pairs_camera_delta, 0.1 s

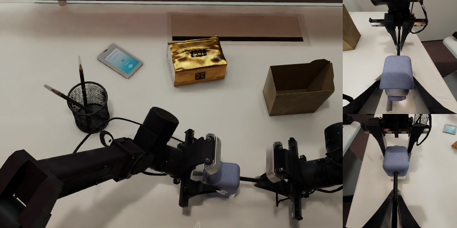R 192 147 863, -80 24 55, 11 -85 52, 6. L 96 135 864, 86 34 39, -10 85 -51, 57. Camera 866, 3 -50 -87

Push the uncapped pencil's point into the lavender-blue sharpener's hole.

R: position x=-8 y=+0 z=+2 rotation rx=+0.3 ry=-0.3 rz=-0.1 grip=-6 | L: position x=+1 y=+1 z=+0 rotation rx=+0.1 ry=+0.0 rz=+0.1 grip=-11
